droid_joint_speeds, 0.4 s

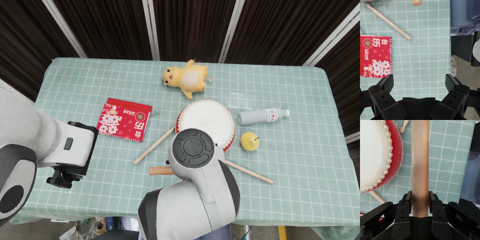R joints 7 -14 28 -152 10 140 63, 345 -18 188, 2 0 -100, -99 -14 -2, 26. L joints -1 -41 1 -154 1 113 46, 326 251 317, 0 1 -100, -100 3 0, 85. Camera 262 -3 827, 36 3 -93, 11 -99 1

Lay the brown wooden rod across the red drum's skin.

[-0.11, 0.16, -0.10, 0.23, -0.14, -0.09, -0.09, 1.00, 0.00, 0.00, 0.00, 0.00, 0.00, 0.00, 0.00, 0.00]
